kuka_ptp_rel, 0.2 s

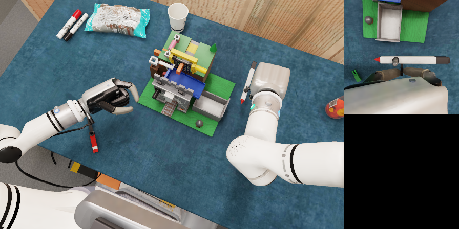R joints 80 -79 1 -106 5 78 -42, 462 -160 172, 4 8 -100, 100 4 5, 4, tips -4 82 122, -1 112 127, -9 86 77, -27 86 72, -46 90 69. L joints -24 -83 8 -99 94 74 -57, 278 121 215, -3 -99 12, 99 -5 -16, 18, tips -2 75 133, 0 118 140, 10 86 85, 28 87 81, 46 93 78. Camera 132 -46 767, 28 11 -95, 39 -92 0

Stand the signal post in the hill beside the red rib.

R: PTP_REL {A1 6.23, A2 1.25, A3 3.84, A4 -3.10, A5 11.33, A6 4.18, A7 -5.50}
R: GRIP(0.0)
L: PTP_REL {A1 -2.06, A2 -3.51, A3 -0.71, A4 -0.17, A5 -1.70, A6 -2.46, A7 -9.19}
L: GRIP(25.6)
